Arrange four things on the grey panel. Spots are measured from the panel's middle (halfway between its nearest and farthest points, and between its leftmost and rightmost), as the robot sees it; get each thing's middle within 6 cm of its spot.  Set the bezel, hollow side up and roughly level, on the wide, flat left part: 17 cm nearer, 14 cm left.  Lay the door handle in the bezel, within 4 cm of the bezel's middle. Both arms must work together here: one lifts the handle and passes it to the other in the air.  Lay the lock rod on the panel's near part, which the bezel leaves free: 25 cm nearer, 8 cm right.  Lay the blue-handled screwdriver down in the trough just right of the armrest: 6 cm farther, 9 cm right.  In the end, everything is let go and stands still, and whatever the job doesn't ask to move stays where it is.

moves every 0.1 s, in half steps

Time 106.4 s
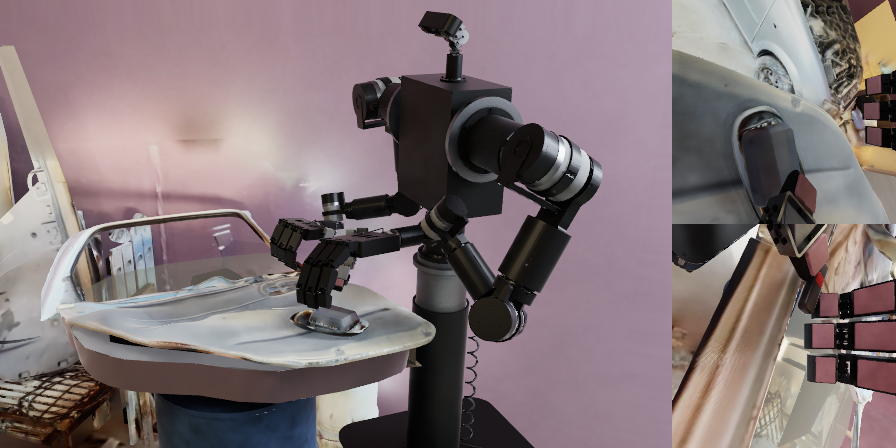C520 R474727773528531409405498470022e567688825 L506679625411544514511490599103e603692618

hold
hold
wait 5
R501470503
R505440504
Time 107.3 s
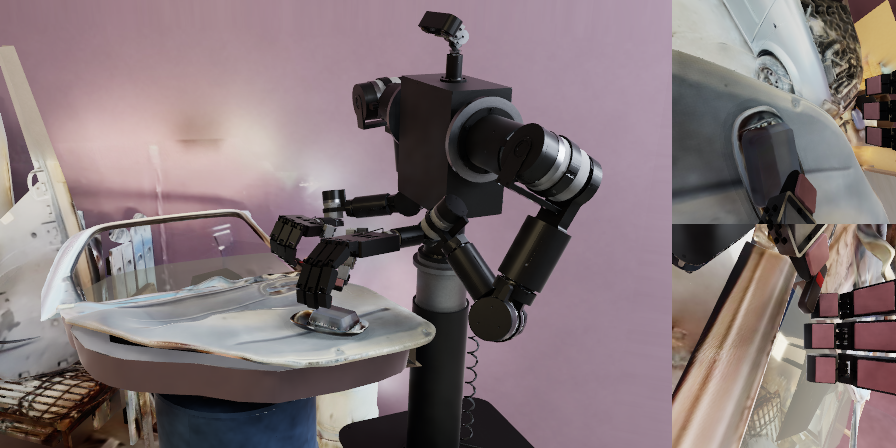C520 R474722774528531409405499470022e569687825 L506679625411544514511490599103e603692618

R511432476
R515432448
R517430438
R517430438
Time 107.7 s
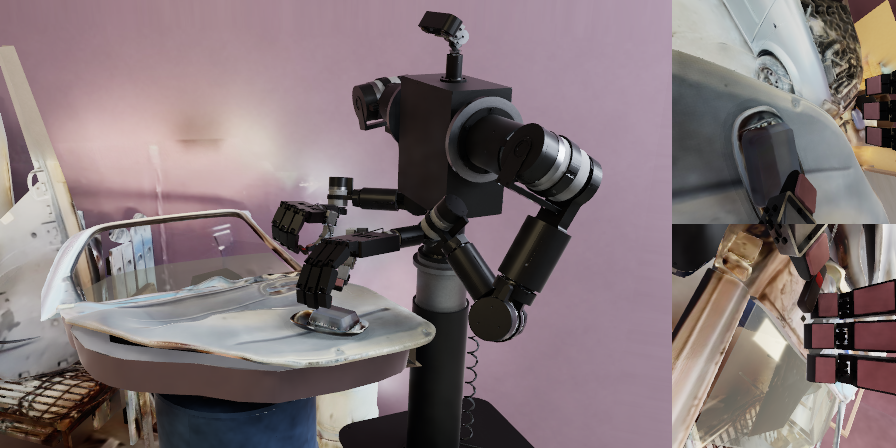C520 R477707763528531409405499470022e576685819 L506679625411544514511490599103e603692618

R509462465
R503492492e507498505
Re503500510
hold
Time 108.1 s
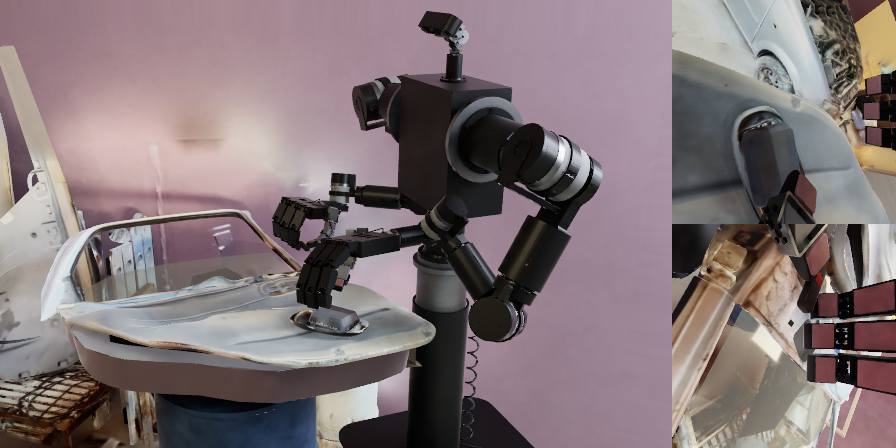C520 R477704761528531409405498470022e578684817 L506679625411544514511490599103e603692618

hold
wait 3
R498498489e501500496
R495494456496504500500e504496489
R493490416489506500500e510494478
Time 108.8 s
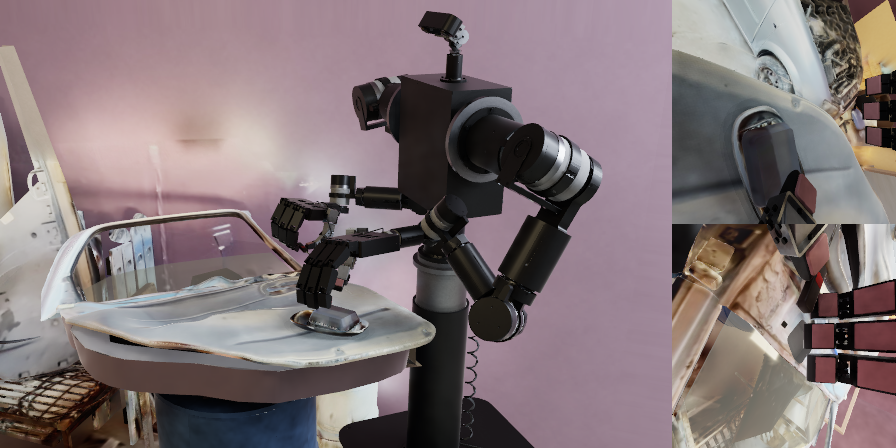C520 R476704754526529408404497472022e579683815 L506679625411544514511490599103e603692618

R499492382487506500500e511492470
R506492357488508498500e516488463
R520496341491508495500e518486462
R539500337496506492500e518486462
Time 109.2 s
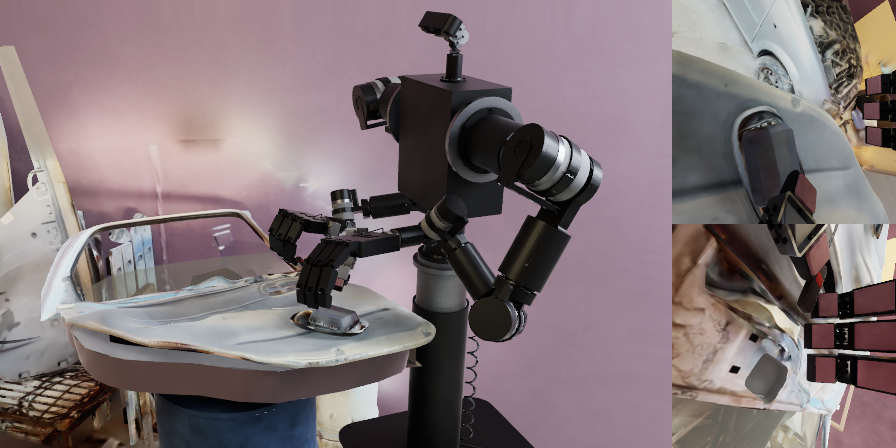C520 R478703723519523405402498480022e582681808 L506679625411544514511490599103e603692618

R556504342499502491500e518484464
R566506356503500492500e516486469
R568506380507498494500e513488475
R559504411508498495500e511490481
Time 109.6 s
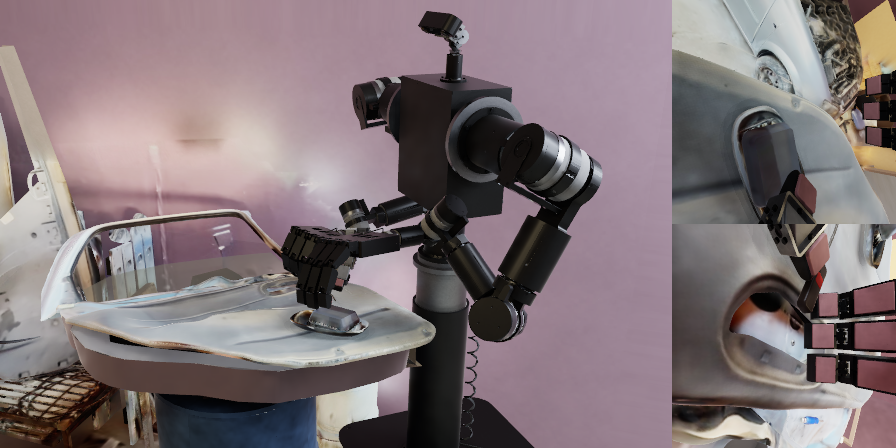C520 R491705696520526405402503480022e585678802 L506679625411544514511490599103e603692618

R536502447505498498500e506494489
R516500480e501498496
R503500497
hold
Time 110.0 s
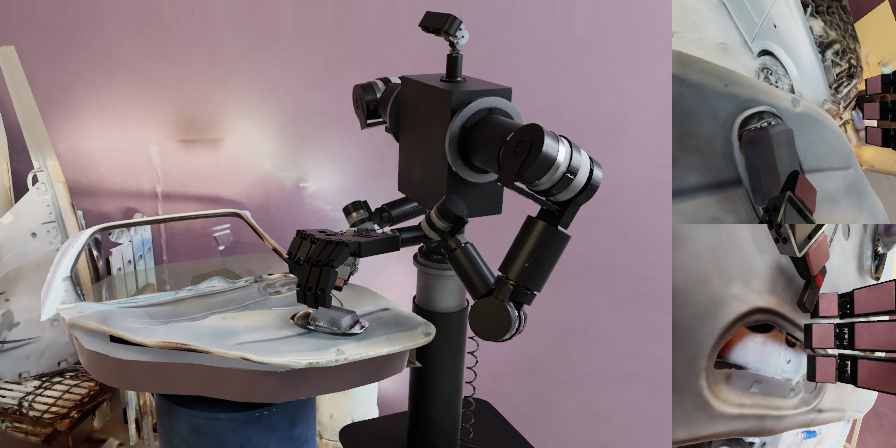C520 R494705691521527406402504480022e586678801 L506679625411544514511490599103e603692618

hold
hold
R500494500500500500540
R500488500500500500540
R500468500500500500530e491518529
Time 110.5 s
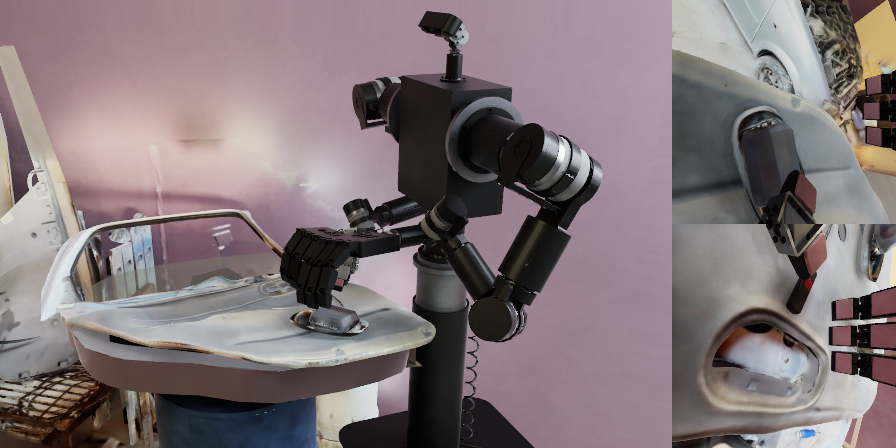C520 R494703691521527406402505480068e586678802 L506679625411544514511490599103e603692618

R500450500500500500517e485524539
R483446506501500503506
R461448513
R454446515e455524513
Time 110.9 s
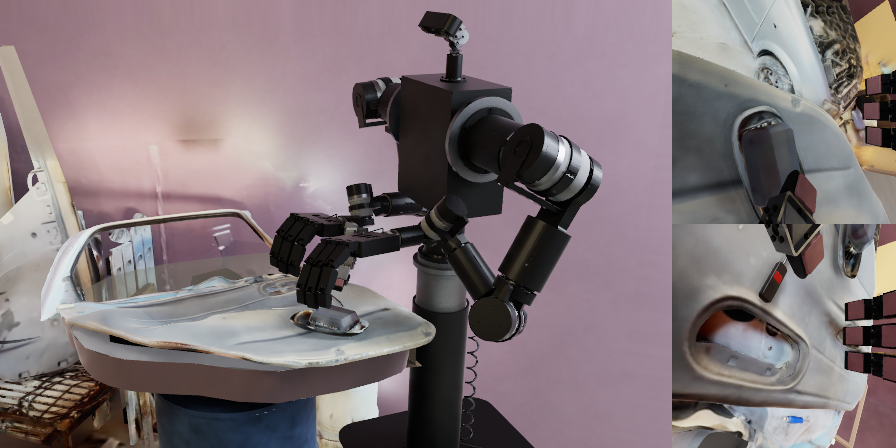C520 R489692693521526406402506480079e581682806 L506679625411544514511490599103e603692618

R454446515e462516499
R473470509
R490492503
hold
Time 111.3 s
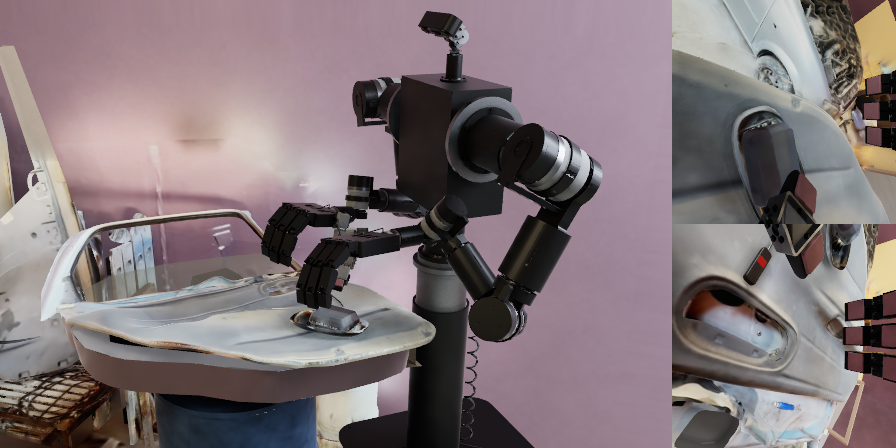C520 R484686694520527406402504480079e576684806 L506679625411544514511490599103e603692618

hold
R489510500502498501500e485504499
R457540501508494503500e448518502
R410570512514490503500e398532509
R362580528516490504500e357532513
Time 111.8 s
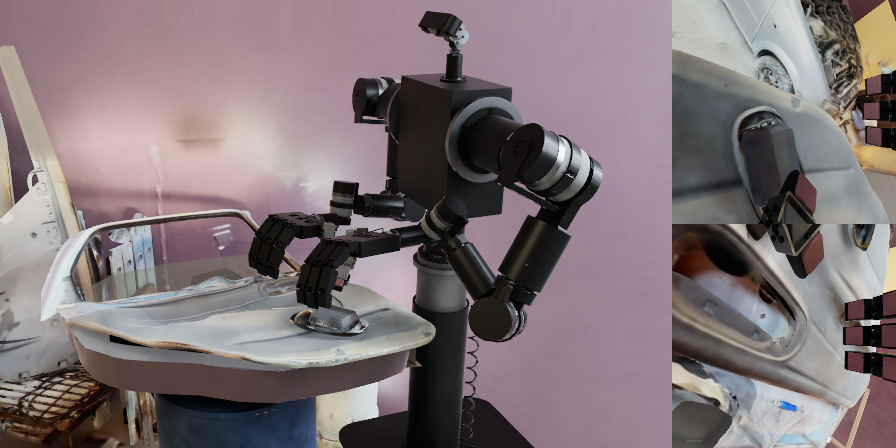C520 R471697696526534409403505474079e561688808 L506679625411544514511490599103e603692618

R316570547518494504500e330522516
R288544567516498504500e317504518
R281506579509502503500e320486519
R300478580504506500500e340472518
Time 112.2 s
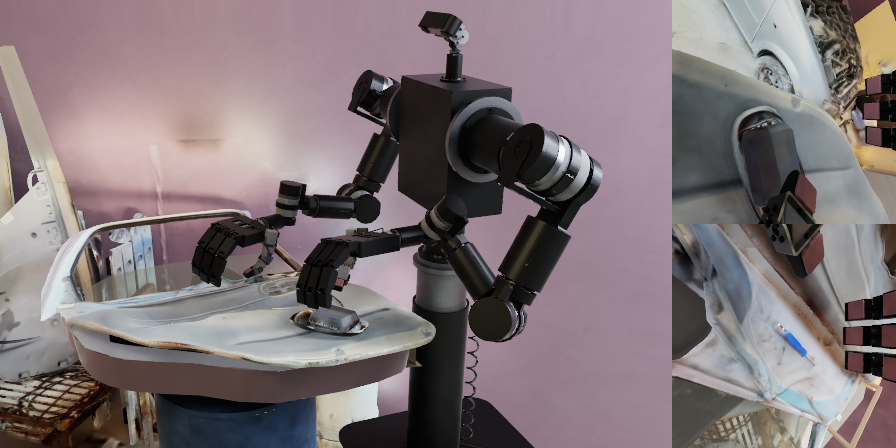C520 R429705710527542413404506474079e526688811 L506679625411544514511490599103e603692618

R343464568503506499500e377468514
R403470543e426476509
R461486518e471490504
R492496504
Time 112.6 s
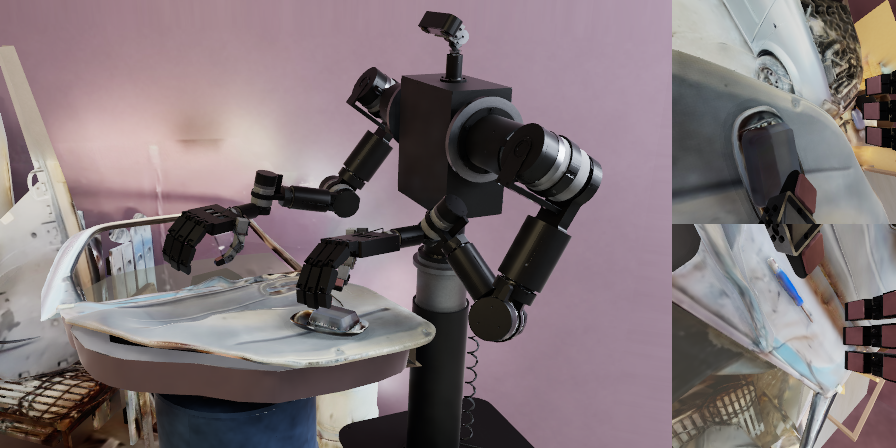C520 R412700717525542413403507476079e511684813 L506679625411544514511490599103e603692618

hold
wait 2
R500510500e500500500
R502536501e501500498
R504562501501498498500e501498498
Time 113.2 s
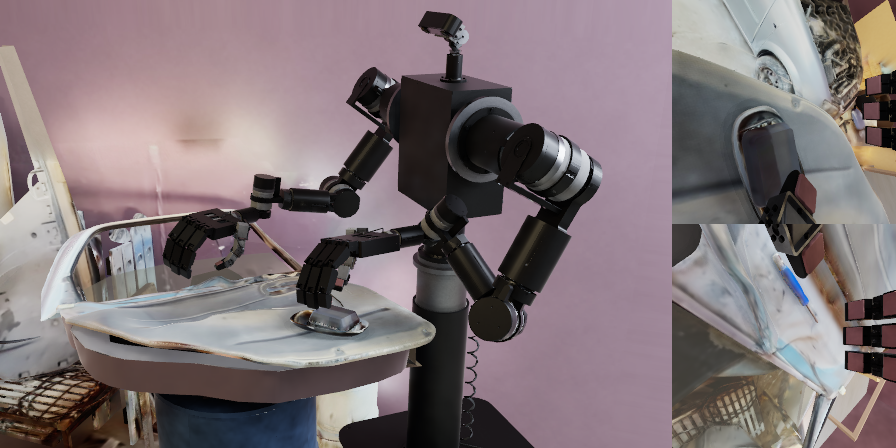C520 R412705717525543413403506475079e511684813 L506679625411544514511490599103e603692618

R506574502e498498495
R506570502e500498496
R508558503e499498497
R506536502e501500498
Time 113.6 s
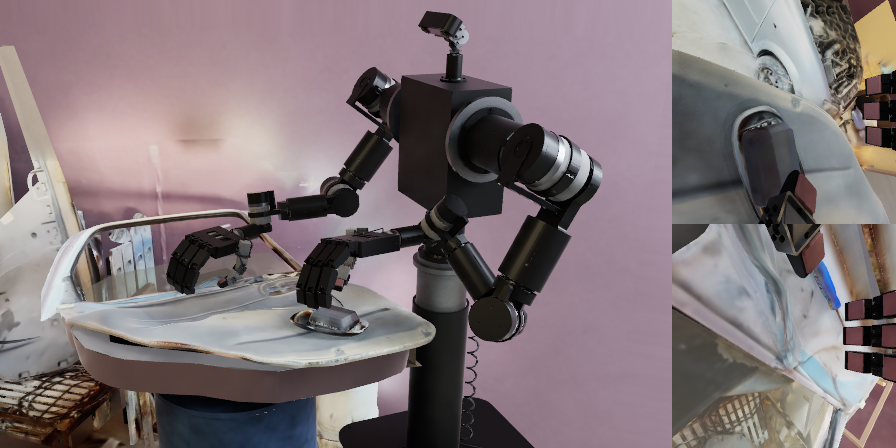C520 R413719718526543413403507475079e511684812 L506679625411544514511490599103e603692618

R503514499e501500498
hold
hold
hold
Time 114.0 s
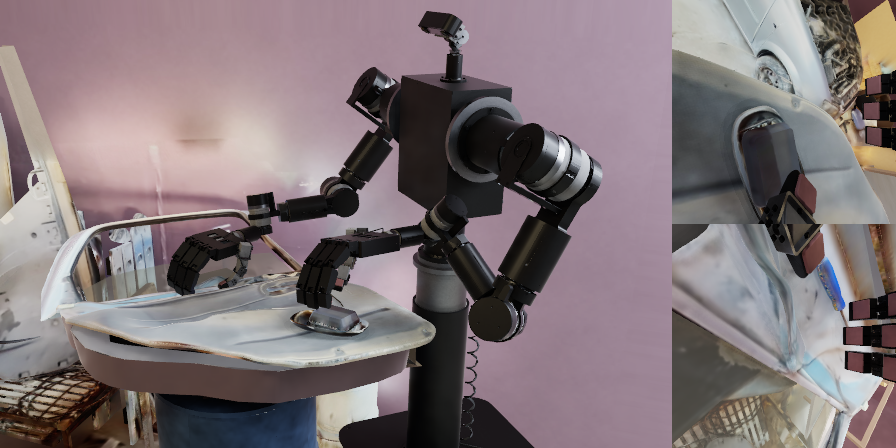C520 R413720718526543413404507475079e511684812 L506679625411544514511490599103e603692618

hold
R505500493e506500496
R513502477e511502487
R514502473e511502487
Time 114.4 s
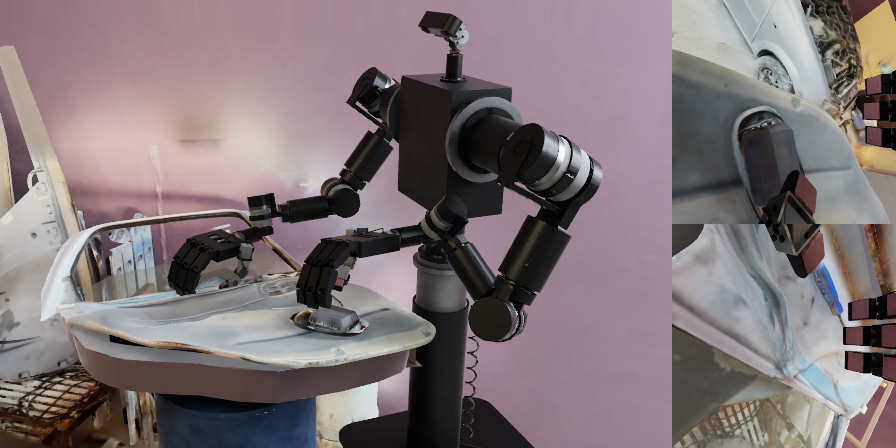C520 R414720715526543413403507475079e512684810 L506679625411544514511490599103e603692618

R509500486e507502494
hold
hold
hold
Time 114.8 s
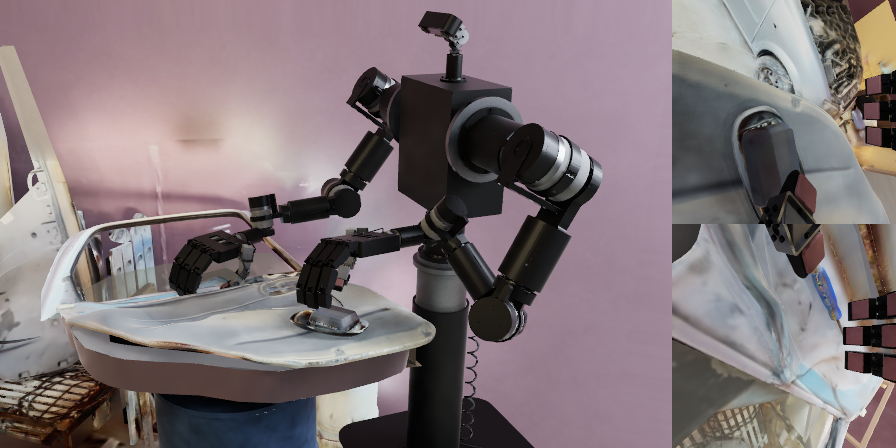C520 R415720714526543413404507475079e512684810 L506679625411544514511490599103e603692618

hold
R500500500499502502492
R500500500499502502492
R500502500500500500484
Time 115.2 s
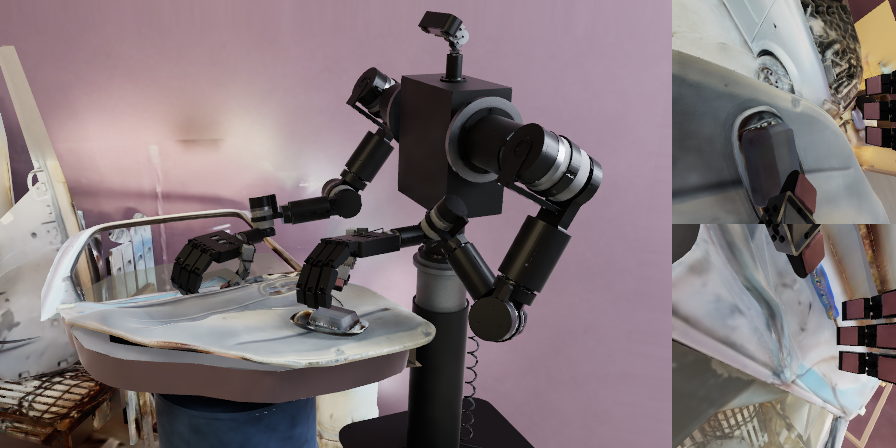C520 R415720714525542413403507475061e513684809 L506679625411544514511490599103e603692618

R500500500500500500484
R500500500
R500500500
hold
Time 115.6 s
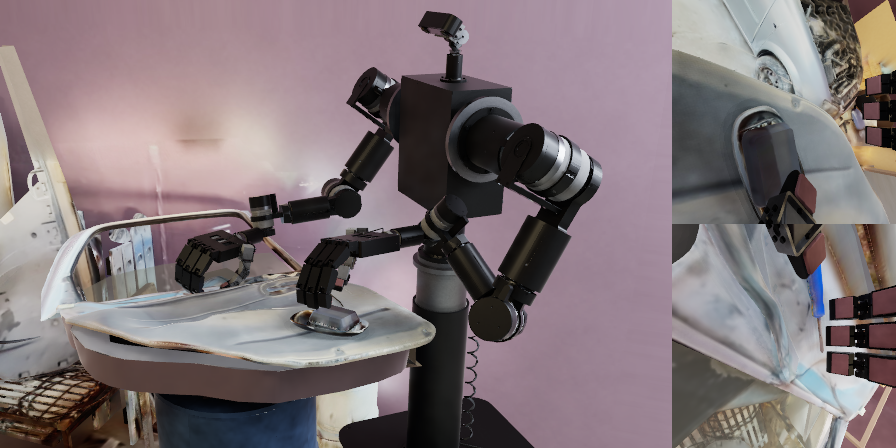C520 R415719714525543413403507475054e513684809 L506679625411544514511490599103e603692618

hold
hold
hold
hold
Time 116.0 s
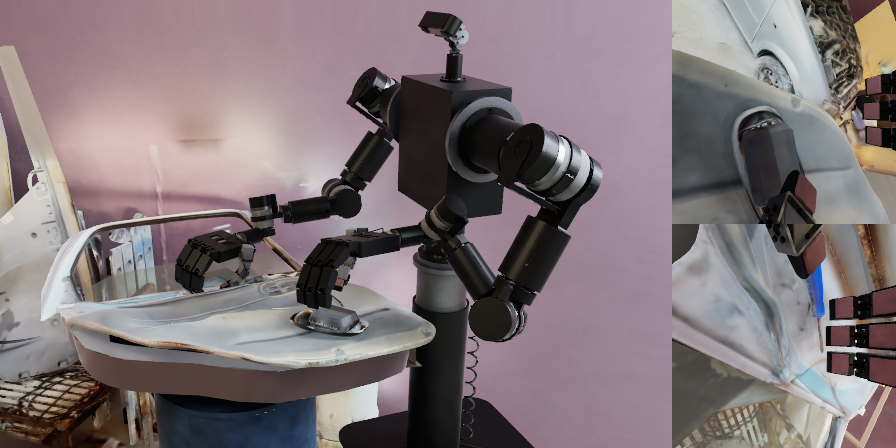C520 R415720714525543413403507475055e513684809 L506679625411544514511490599103e603692618

hold
R500500500500500500492
R500500500500500500492
R500500500500500500494
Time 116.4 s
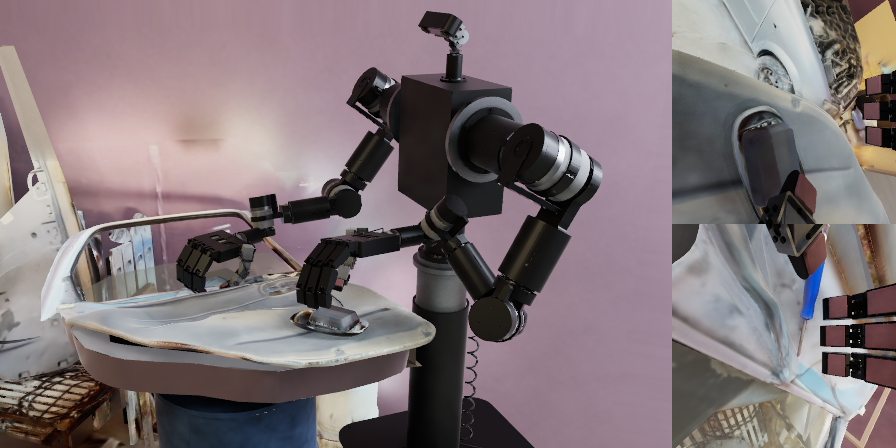C520 R415720714525543413403507475042e513684809 L506679625411544514511490599103e603692618

R500500500500500500492
hold
hold
hold
